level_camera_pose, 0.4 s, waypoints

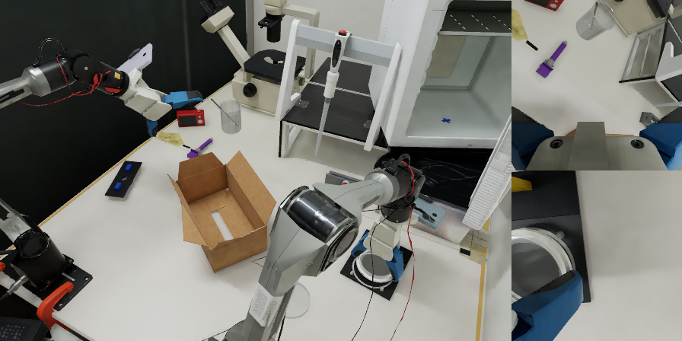R 277 783 503, 8 99 8, 76 -1 -65, 88. L -203 600 834, 53 71 47, 79 -61 3, 45. Camera 820, 0 69 72, 100 1 0
R569696376508599508576499435088 L449650458553571547579439503045

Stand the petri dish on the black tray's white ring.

R569699376508599508576499435076 L449650458553571547579439503046
